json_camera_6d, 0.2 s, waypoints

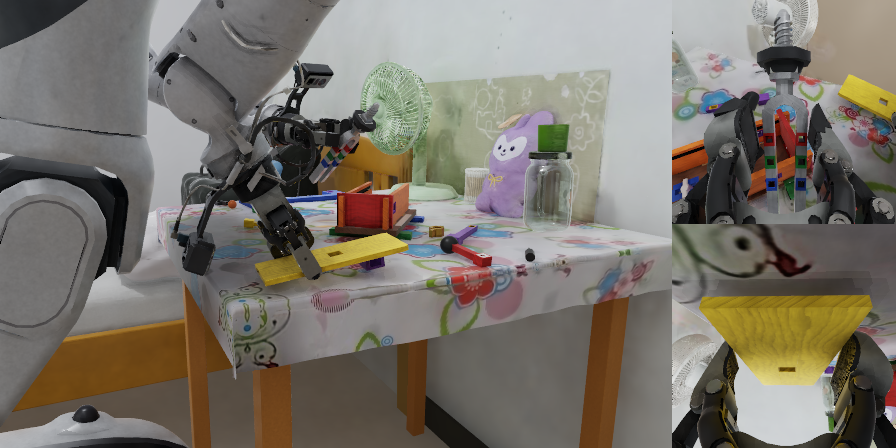R -39 52 675, 47 83 32, -30 -20 94, 82. L 14 -146 902, 76 23 -61, -65 17 -75, 39. Camera 207, 0 -98 -20
{"right": {"position": [-0.039, 0.052, 0.675], "rotation": [-0.834, 0.530, -0.153, -0.295, -0.196, 0.935], "gripper": 0.082}, "left": {"position": [0.014, -0.146, 0.902], "rotation": [0.069, -0.959, -0.274, -0.645, 0.166, -0.746], "gripper": 0.039}}

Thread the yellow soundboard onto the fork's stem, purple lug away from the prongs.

{"right": {"position": [-0.031, 0.020, 0.674], "rotation": [-0.858, 0.497, -0.134, -0.273, -0.219, 0.937], "gripper": 0.041}, "left": {"position": [0.014, -0.146, 0.902], "rotation": [0.068, -0.960, -0.272, -0.646, 0.166, -0.745], "gripper": 0.028}}
